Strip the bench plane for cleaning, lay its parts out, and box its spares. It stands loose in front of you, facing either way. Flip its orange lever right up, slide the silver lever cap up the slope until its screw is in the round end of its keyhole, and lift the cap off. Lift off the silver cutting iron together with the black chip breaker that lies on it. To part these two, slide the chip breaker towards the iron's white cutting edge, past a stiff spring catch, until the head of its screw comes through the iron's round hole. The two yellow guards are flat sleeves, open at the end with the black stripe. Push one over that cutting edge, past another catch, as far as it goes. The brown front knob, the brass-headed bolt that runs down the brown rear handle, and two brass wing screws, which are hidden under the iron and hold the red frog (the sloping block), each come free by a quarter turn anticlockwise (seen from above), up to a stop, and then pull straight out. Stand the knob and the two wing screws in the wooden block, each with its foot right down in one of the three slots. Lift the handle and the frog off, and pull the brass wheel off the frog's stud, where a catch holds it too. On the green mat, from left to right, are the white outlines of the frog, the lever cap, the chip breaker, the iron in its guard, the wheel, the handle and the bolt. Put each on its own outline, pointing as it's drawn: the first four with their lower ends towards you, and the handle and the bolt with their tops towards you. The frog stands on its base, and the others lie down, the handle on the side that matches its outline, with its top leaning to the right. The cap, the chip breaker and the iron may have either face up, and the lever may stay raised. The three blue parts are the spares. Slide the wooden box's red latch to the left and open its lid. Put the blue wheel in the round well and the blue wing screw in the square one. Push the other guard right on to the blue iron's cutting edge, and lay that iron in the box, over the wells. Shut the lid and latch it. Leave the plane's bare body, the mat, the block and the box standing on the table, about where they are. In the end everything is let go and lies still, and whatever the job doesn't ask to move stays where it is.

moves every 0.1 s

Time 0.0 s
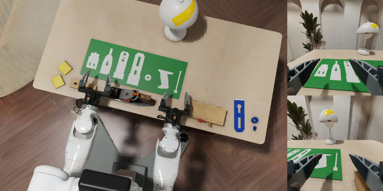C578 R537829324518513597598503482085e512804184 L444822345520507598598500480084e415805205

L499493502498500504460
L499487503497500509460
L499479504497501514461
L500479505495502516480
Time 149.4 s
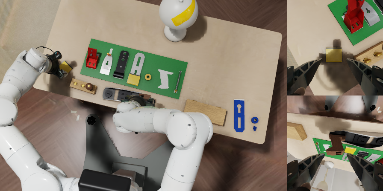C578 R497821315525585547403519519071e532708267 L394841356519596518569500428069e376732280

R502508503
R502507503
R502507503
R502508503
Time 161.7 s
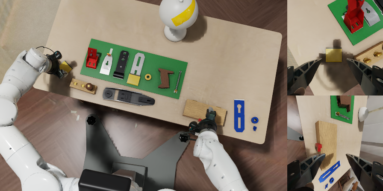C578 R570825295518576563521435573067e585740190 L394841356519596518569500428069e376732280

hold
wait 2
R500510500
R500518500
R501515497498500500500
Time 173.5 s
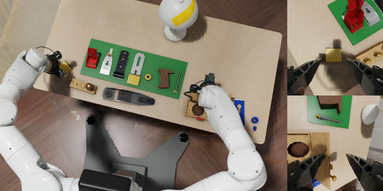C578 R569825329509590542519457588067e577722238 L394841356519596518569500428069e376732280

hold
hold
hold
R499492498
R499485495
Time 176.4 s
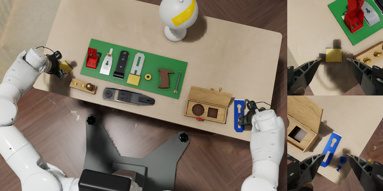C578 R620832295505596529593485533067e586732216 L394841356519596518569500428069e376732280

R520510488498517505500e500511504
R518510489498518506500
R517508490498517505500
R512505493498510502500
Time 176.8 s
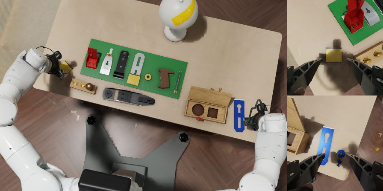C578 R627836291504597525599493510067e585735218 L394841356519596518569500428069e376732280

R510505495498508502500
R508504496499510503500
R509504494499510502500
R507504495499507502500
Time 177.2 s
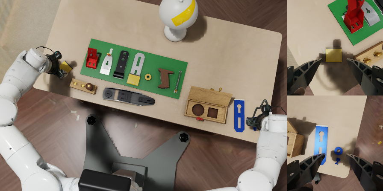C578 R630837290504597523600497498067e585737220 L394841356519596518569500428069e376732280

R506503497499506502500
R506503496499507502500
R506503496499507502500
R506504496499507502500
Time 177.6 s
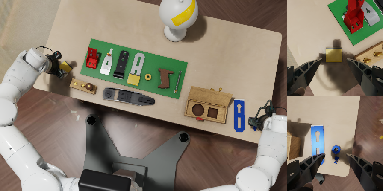C578 R632838288503597522599500488067e584738222 L394841356519596518569500428069e376732280

R503502498499504501500
hold
hold
hold
hold
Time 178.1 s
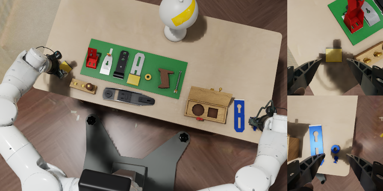C578 R633839288503598521599500485067e584739223 L394841356519596518569500428069e376732280

R500508502500500500480
R501514503500500500480
R500515501499500500489
R501512500
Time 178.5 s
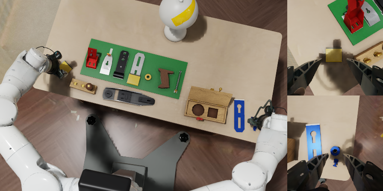C578 R633843289503598521599500486048e583742226 L394841356519596518569500428069e376732280

R500510501
R501509501
R500508501
R500508501
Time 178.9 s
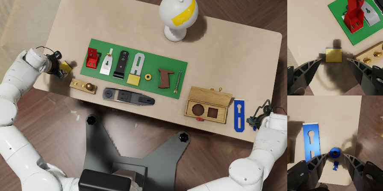C578 R633846290503598521599500486048e581745229 L394841356519596518569500428069e376732280

R500508501
R500507500
R500504500
hold
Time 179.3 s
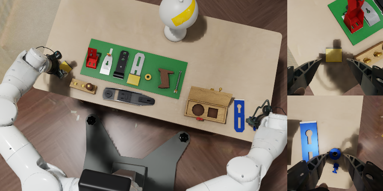C578 R633849290503598521599500485048e581747230 L394841356519596518569500428069e376732280

hold
hold
hold
R500500500501500500472
R500500500500500500472
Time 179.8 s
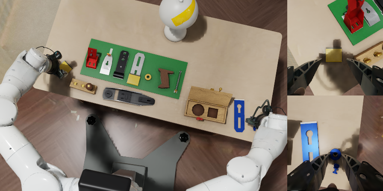C578 R633849290503598521599500485034e581747230 L394841356519596518569500428069e376732280

R500500499500500500483
R500500500500500500488
R501500499500500500488
R501500500500500500488
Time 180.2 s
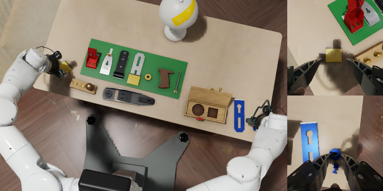C578 R633848290503598521599500485032e581746230 L394841356519596518569500428069e376732280

R500493500
R500485499
R501472500
R500465501
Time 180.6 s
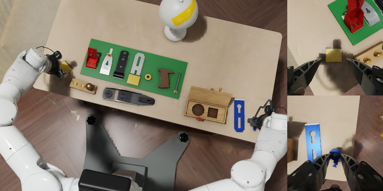C578 R633841289503598520599500485032e582742227 L394841356519596518569500428069e376732280

R500476504
R500491504
hold
hold
R486498503
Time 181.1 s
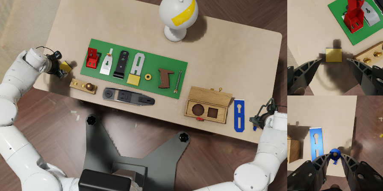C578 R633837290503598521599500485032e584739224 L394841356519596518569500428069e376732280

R473496505
R463494510
R461493511
R461493510
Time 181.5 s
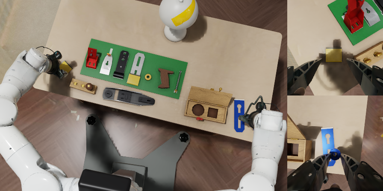C578 R620836292504598520599500485032e585736217 L394841356519596518569500428069e376732280

R476495507
R477496507
R472495506500499500490
R462494508
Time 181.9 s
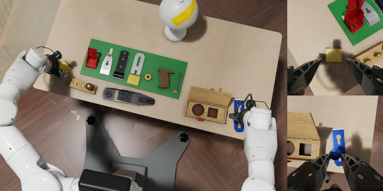C578 R608834294503598520599500486032e586735214 L394841356519596518569500428069e376732280

R476496506
R477497506
R472497506
R462496508
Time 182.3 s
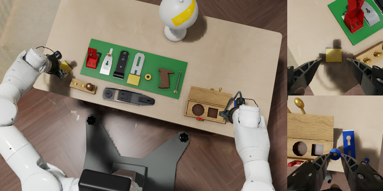C578 R597833297503598521599500486032e586735213 L394841356519596518569500428069e376732280

R477497505
R477497506
R471498507
R461497509501498500490
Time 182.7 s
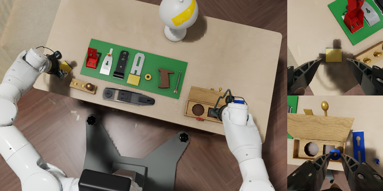C578 R586833299503598521599500486032e586735215 L394841356519596518569500428069e376732280

R477498505
R477500505
R471501507e497494512
R461502507e496494516
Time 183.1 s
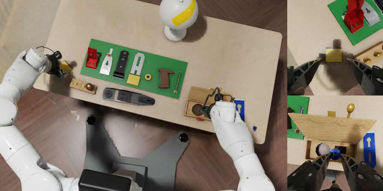C578 R574833301503598522599500487032e585734218 L394841356519596518569500428069e376732280

R479501503
R481508503
R479514505500499500490
R476515502
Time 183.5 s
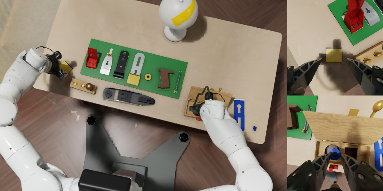C578 R565836303502598522599500488032e584734223 L394841356519596518569500428069e376732280

R489516500
R497517499
R501517498
R501510499
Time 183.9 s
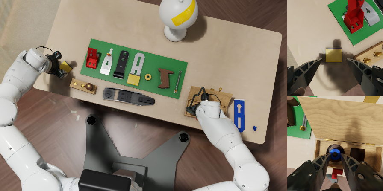C578 R563842303502598522599500489032e583735227 L394841356519596518569500428069e376732280

R501508499
R501508500
R501509499
R501509500
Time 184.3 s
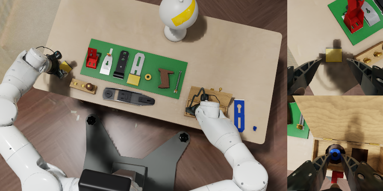C578 R563844303502598522599500489032e582736228 L394841356519596518569500428069e376732280

R501509500
R501509499
R501506499
R501503500
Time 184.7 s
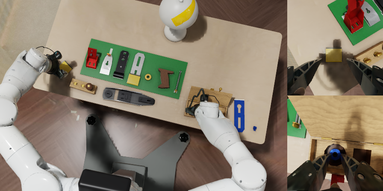C578 R564847303502598521599500489032e582737229 L394841356519596518569500428069e376732280

hold
hold
hold
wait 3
R500500500500500500514
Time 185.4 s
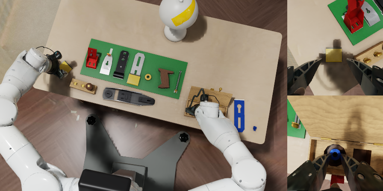C578 R564847303502598521599500489033e582737229 L394841356519596518569500428069e376732280

R500500500500500500508
R500500500500500500505
hold
hold
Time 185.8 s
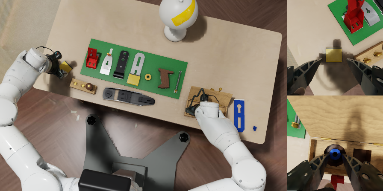C578 R564847303502598521599500489040e582737229 L394841356519596518569500428069e376732280

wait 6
R500490499
R500480497
R499474499
R498473499
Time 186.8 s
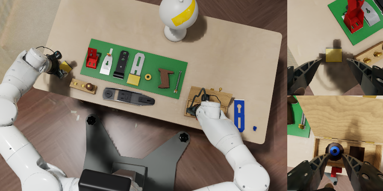C578 R564840302502598521599500489040e583735225 L394841356519596518569500428069e376732280

R509476496500502500500
R519479493500504501500
R528487491500505501500
R531492490500504500500
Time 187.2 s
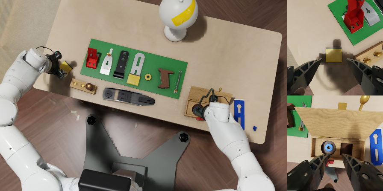C578 R572834299502598520599501484040e585733218 L394841356519596518569500428069e376732280

R536495489499505500500
R523497493500503500500
R523500493500503500500
R528501490499504501500
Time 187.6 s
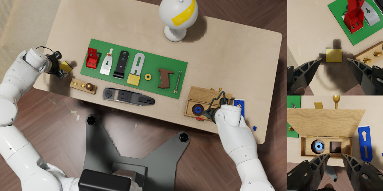C578 R582833295503598519598501480040e586734213 L394841356519596518569500428069e376732280

R537501487499506500500
R523500492499504500500
R523502492499503500500
R529503491499503500500
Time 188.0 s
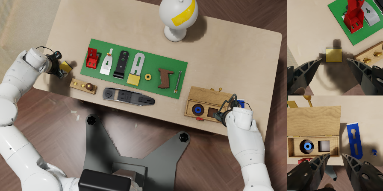C578 R594833292503598518597501475040e586734210 L394841356519596518569500428069e376732280

R537504487499505500500
R522503491499504500500
R523503491499504500500
R528504489499504501500
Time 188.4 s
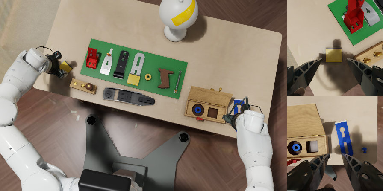C578 R604834288504598517595502470040e587735209 L394841356519596518569500428069e376732280

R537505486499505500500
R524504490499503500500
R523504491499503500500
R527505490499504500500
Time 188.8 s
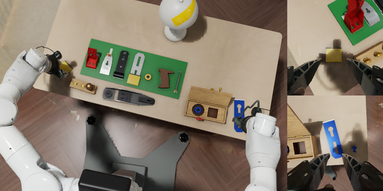C578 R615836285504599516594502466040e586735210 L394841356519596518569500428069e376732280

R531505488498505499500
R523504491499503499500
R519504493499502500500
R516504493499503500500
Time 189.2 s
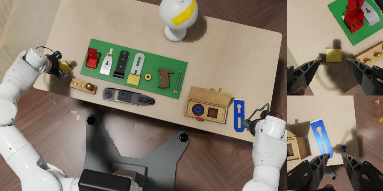C578 R624838281505599515592501461040e586736212 L394841356519596518569500428069e376732280

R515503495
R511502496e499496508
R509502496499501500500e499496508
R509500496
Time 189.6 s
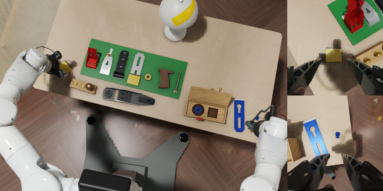C578 R629838280505599514592501460040e586735215 L394841356519596518569500428069e376732280

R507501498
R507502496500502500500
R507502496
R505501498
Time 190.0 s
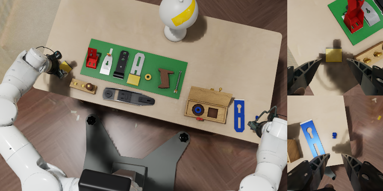C578 R631839279505599514591501458040e586735216 L394841356519596518569500428069e376732280

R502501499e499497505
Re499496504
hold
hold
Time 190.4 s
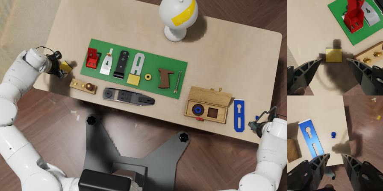C578 R632839279506599514591501458040e585735217 L394841356519596518569500428069e376732280

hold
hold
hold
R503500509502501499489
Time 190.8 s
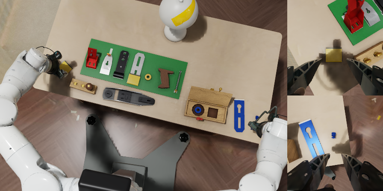C578 R632839279506599515591501458038e585735217 L394841356519596518569500428069e376732280

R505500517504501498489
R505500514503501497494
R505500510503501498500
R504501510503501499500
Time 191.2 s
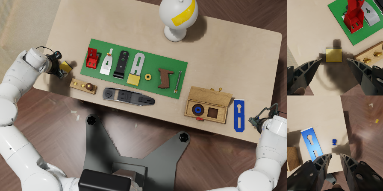C578 R633839285509598519590501457030e585735220 L394841356519596518569500428069e376732280

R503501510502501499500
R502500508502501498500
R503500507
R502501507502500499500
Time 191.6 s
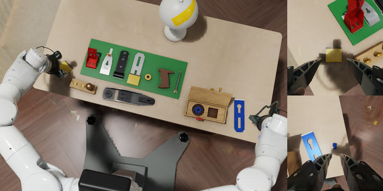C578 R634839288511597522590500456030e584736222 L394841356519596518569500428069e376732280

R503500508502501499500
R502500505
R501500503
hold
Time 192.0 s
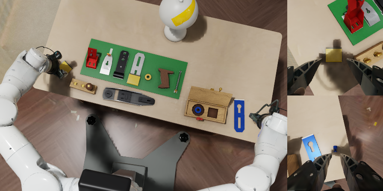C578 R635839290511597523589500455030e584737223 L394841356519596518569500428069e376732280

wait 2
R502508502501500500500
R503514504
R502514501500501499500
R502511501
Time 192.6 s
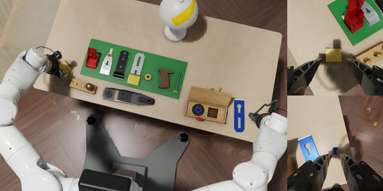C578 R636843291512596524589500454030e583740226 L394841356519596518569500428069e376732280

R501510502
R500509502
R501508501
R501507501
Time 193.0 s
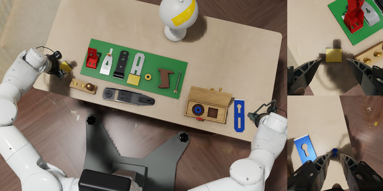C578 R636847292512596524589500454030e582742228 L394841356519596518569500428069e376732280

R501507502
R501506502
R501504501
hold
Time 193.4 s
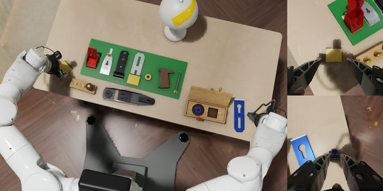C578 R636849293512596524589500454030e581744230 L394841356519596518569500428069e376732280

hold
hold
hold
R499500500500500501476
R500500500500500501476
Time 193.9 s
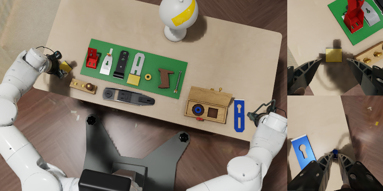C578 R636849293512596524589501454016e581744230 L394841356519596518569500428069e376732280

R501500499500500500488
R500500499500500500492
R500500499500500500492
R500500500500500500492
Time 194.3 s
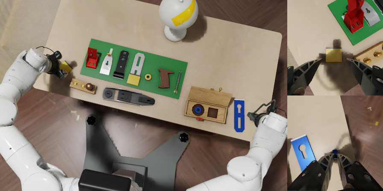C578 R636849293512596524589501454015e581744230 L394841356519596518569500428069e376732280

R500492500
R500485500
R501473501
R500465501
